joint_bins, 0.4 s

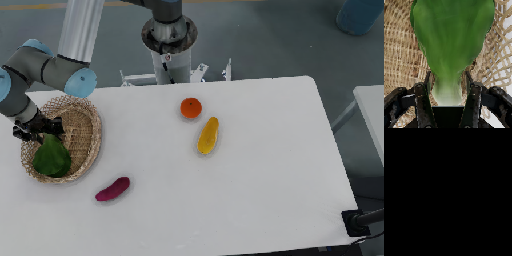R joints 90 -120 -99 -51 90 -37, 619 -134 40, 0 0 -100, 61 -80 0, 54. Camera 801 438 864, -43 -18 -89, -38 92 0

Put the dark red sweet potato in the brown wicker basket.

129 140 136 108 128 136 159
